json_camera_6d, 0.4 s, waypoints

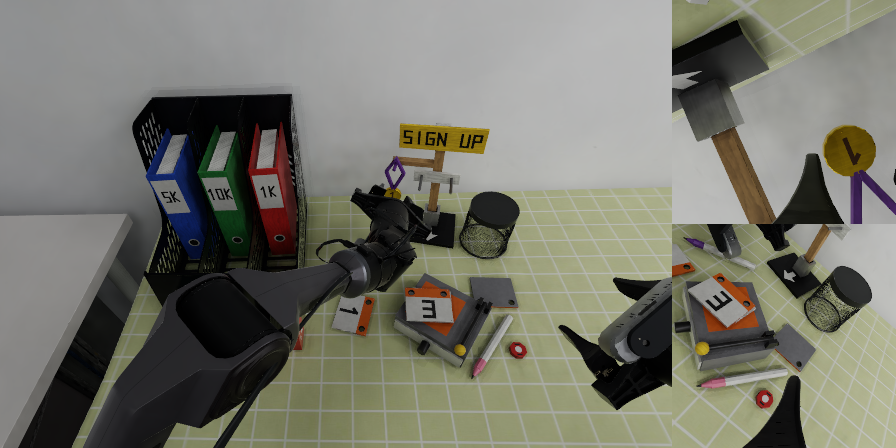R 289 96 415, -16 -22 96, 75 -67 -2, 73. L 105 -50 703, 17 -46 87, -89 -45 -7, 46. Camera 591, -5 -67 -74
{"right": {"position": [0.289, 0.096, 0.415], "rotation": [-0.646, -0.715, -0.270, 0.746, -0.665, -0.024], "gripper": 0.073}, "left": {"position": [0.105, -0.050, 0.703], "rotation": [-0.422, 0.763, 0.490, -0.891, -0.450, -0.065], "gripper": 0.046}}

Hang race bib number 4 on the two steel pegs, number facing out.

{"right": {"position": [0.280, 0.065, 0.470], "rotation": [-0.415, -0.910, -0.014, 0.903, -0.414, 0.112], "gripper": 0.087}, "left": {"position": [0.072, -0.059, 0.633], "rotation": [-0.520, 0.677, 0.522, -0.824, -0.558, -0.097], "gripper": 0.046}}
